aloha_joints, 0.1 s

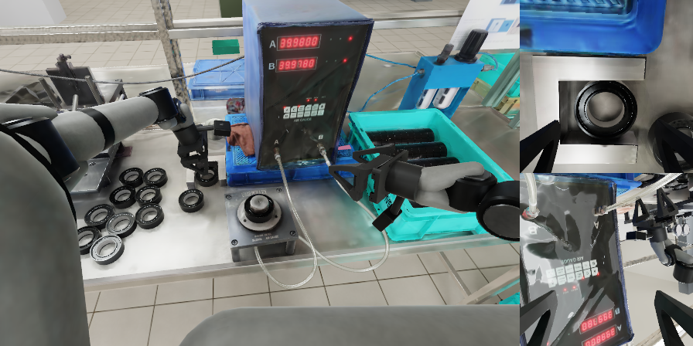R joints -78 71 -110 -117 -107 28 0, 433 -111 220, 71 64 -30, -64 76 13, 79. L joints -54 33 -54 -63 -1 18 -67, 600 215 71, 3 -25 -97, -99 -14 1, 76. Torso joints 709. Base. Camera 66 62 564, 70 -1 -71, -1 -100 0
[-0.950, 0.583, -0.935, -1.096, -0.013, 0.322, -1.170, 0.85, -1.359, 1.233, -1.924, -2.036, -1.874, 0.497, 0.003, 0.88, 0.709, 0.000, 0.000, 0.000]

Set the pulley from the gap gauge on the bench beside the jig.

[-0.949, 0.582, -0.929, -1.094, -0.015, 0.320, -1.166, 0.84, -1.359, 1.233, -1.924, -2.036, -1.874, 0.497, 0.003, 0.89, 0.709, 0.000, 0.000, 0.000]
